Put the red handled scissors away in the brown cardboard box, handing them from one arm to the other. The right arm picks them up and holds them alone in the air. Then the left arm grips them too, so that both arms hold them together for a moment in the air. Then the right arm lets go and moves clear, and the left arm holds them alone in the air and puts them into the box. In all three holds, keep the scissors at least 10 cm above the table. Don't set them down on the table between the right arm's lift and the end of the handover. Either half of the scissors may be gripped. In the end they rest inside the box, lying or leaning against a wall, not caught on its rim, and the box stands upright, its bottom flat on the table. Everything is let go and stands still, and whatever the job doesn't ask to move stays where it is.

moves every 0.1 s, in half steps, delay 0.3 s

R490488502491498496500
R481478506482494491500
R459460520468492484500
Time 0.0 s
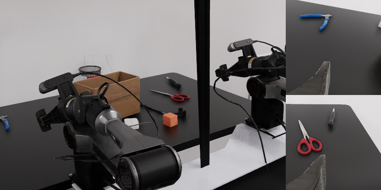C520 R575599589464533587591489541100 L443603503451535580581483557100

R441448533461490479500
R421456554458490471500
R411470566455492468500
R401494580454494462500
R396514587455494458500
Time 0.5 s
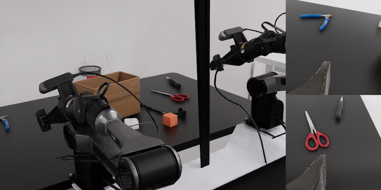C520 R568594592464553577587489548100 L443603503451535580581483557100

R390542586453490456500
R389562582451490456500
R396584573443484458500
R400594566440480462500
R419590548442476472500
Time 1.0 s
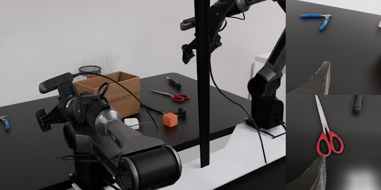C520 R546595610481583552581484557100 L443603503451535580581483557100

R437580534446476482500
R461554522460480491500
R476536513469482498500
R489518506482490499500
R498506502492494500500
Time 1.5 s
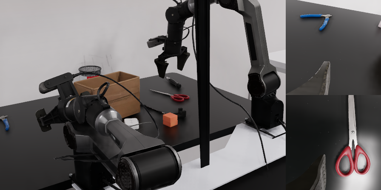C520 R526613622496599514569493572100 L443603503451535580581483557100

hold
R504498501
R504498501
R504498501
hold
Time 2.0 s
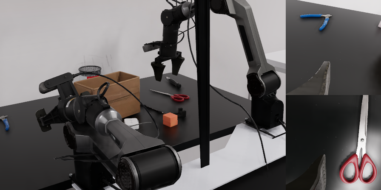C520 R524617623495600504564500577100 L443603503451535580581483557100

hold
hold
hold
hold
R502520500500500500476
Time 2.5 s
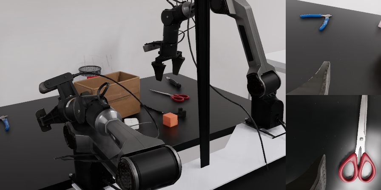C520 R524617623495600504564500577100 L443603503451535580581483557100

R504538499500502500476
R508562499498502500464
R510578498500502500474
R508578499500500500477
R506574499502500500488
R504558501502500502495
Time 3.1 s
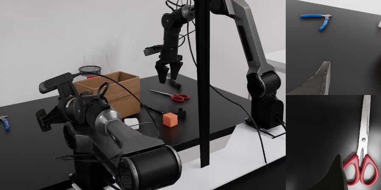C520 R525622623496600503564501577059 L443603503451535580581483557100

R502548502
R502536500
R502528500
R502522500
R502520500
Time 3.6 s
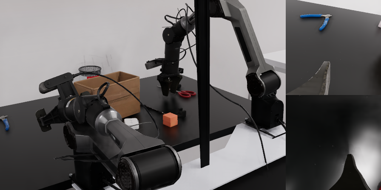C520 R526634622496600502564501576043 L443603503451535580581483557100

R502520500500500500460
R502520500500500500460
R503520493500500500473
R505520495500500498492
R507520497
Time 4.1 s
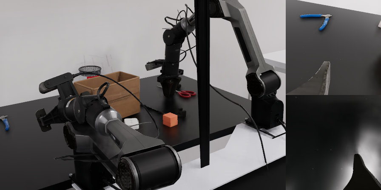C520 R526635623495600503565501576018 L443603503451535580581483557100

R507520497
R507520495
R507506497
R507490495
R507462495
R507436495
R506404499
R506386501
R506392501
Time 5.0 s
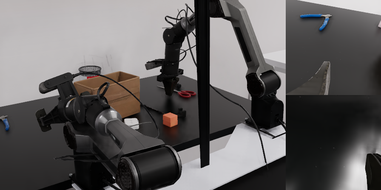C520 R526633622495600502565502576000 L443603503451535580581483557100

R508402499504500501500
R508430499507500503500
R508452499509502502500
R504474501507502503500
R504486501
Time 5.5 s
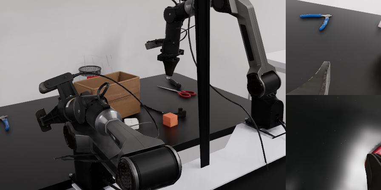C520 R526613622494600503564502577000 L443603503451535580581483557100

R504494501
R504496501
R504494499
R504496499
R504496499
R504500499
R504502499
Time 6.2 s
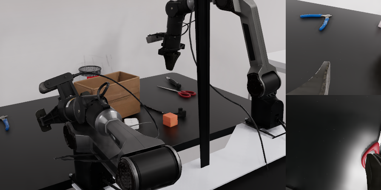C520 R526609622492600506564501577000 L443603503451535580581483557100

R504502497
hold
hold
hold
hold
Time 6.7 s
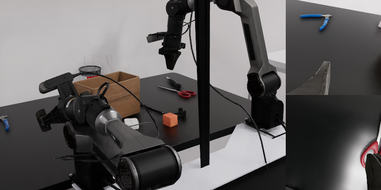C520 R527608622493600506564500576000 L443603503451535580581483557100

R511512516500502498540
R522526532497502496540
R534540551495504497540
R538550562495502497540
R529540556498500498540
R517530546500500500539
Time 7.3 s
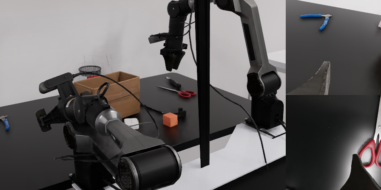C520 R529610624494600505566500575038 L443603503451535580581483557100

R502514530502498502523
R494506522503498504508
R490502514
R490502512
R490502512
